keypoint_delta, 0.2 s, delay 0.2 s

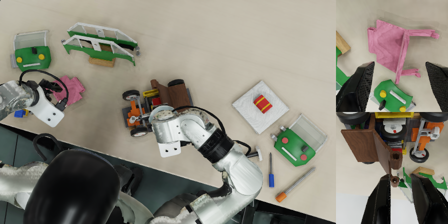R -20 772 247, -11 87 48, -97 0 -23, 23. L -318 846 308, 18 93 32, -69 35 -64, 58. Camera 928, 0 95 30, 100 0 0

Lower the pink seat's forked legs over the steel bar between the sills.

R500500500495500500504500502 L500496500467495519486499514
